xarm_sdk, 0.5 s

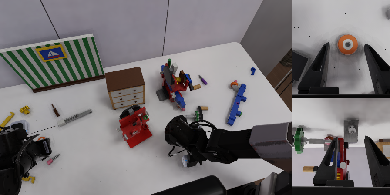R 287 -152 31, 67 -3 -74, 6 100 2, 37. L 360 328 18, 65 3 -76, 4 -100 -1, 48. Camera 58 25 663, 51 -13 -85, -26 -97 0
right.set_servo_cartesian([287.2, -152.0, 31.4, 178.7, 42.1, 175.8])
right.set_gripper_position(335)
left.set_servo_cartesian([359.8, 328.2, 17.7, -179.6, -40.3, 2.1])
left.set_gripper_position(438)

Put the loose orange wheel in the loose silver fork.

right.set_servo_cartesian([291.4, -152.8, 23.2, 179.6, 42.0, 176.7])
right.set_gripper_position(0)
left.set_servo_cartesian([363.9, 327.0, 11.8, -179.6, -40.2, 1.7])
left.set_gripper_position(60)
